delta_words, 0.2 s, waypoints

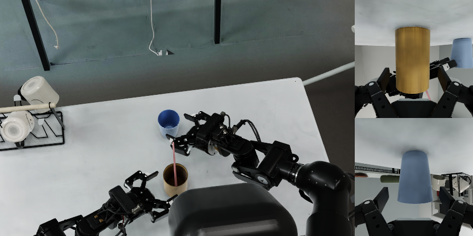R -5 1157 576, -71 42 56, -62 -1 -78, 87. L -29 1155 385, 73 34 59, -62 0 78, 87. Camera 1231, 0 89 46, 100 0 0

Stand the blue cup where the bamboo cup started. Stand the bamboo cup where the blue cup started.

R left 20 down 11 away 14 tipaway 0 open 1 L right 22 down 7 away 16 tipaway 0 open 1
